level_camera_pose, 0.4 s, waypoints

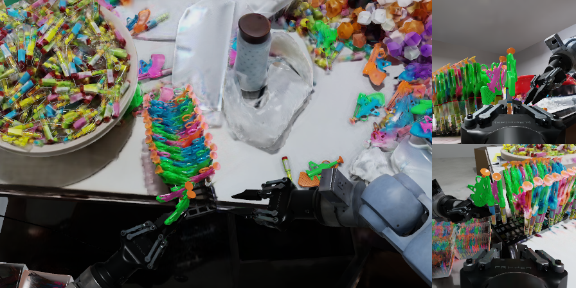R 35 1049 416, -82 53 21, 25 0 97, 26. L -63 1045 399, 74 -31 59, 65 14 -74, 10. Camera 1093, 0 89 46, 100 0 0
R509762354418553521525500597026 L484761350574469559565514426010

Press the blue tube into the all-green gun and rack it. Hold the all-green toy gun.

R509762354418553522525500597025 L484762350574468559565514426000
